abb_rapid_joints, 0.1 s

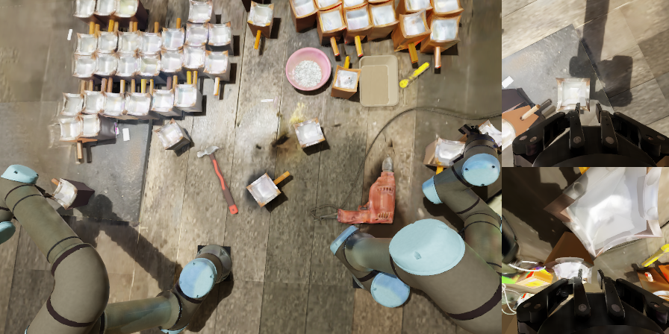R joints 43 -78 131 -186 -88 -3, 495 -627 131, 48 -45 -75, 68 73 0, 34. L joints 146 -68 82 -105 -91 -3, 252 908 197, 1 0 -100, -86 50 -1, 36. Camera 294 0 1180, 8 13 -99, 1 -99 -13
T_ROB_R: MoveAbsJ [43.0,-77.7,131.3,-185.8,-87.8,-2.6], vmax, fine, tool0;
T_ROB_R: g_MoveTo 34.2;
T_ROB_L: MoveAbsJ [145.8,-67.8,81.7,-104.5,-90.9,-3.3], vmax, fine, tool0;
T_ROB_L: g_MoveTo 35.6;

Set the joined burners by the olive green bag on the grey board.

T_ROB_R: MoveAbsJ [43.1,-75.3,131.1,-188.1,-87.8,-2.6], vmax, fine, tool0;
T_ROB_R: g_MoveTo 34.6;
T_ROB_L: g_MoveTo 35.4;
